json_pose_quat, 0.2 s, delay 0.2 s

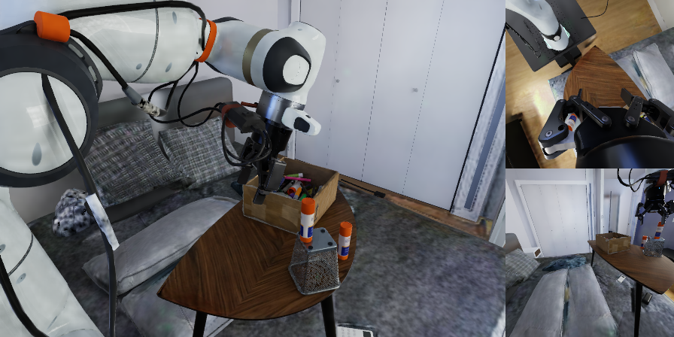R 420 25 205, -33 21 -92, 54 84 0, 88. Camera -59 -337 570, 72 52 -45, 58 -82 -2
{"arm": {"position": [0.420, 0.025, 0.205], "rotation": [0.191, -0.273, -0.941, -0.056], "gripper": 0.088}}

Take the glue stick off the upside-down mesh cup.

{"arm": {"position": [0.442, -0.031, 0.221], "rotation": [0.236, -0.381, -0.887, -0.110]}}
